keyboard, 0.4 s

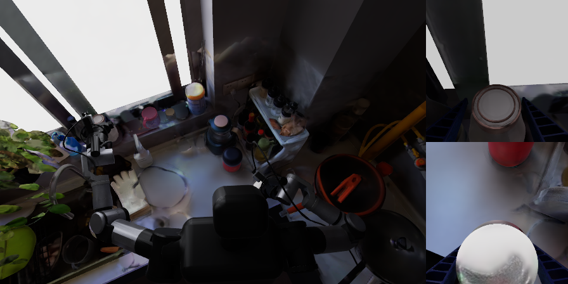R 212 1248 401, -33 88 33, 70 0 72, 88. L -594 1005 680, -34 26 91, 94 0 35, 79. Camera 1352, -2 88 48, 100 2 0

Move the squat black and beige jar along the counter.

R> f7 x24
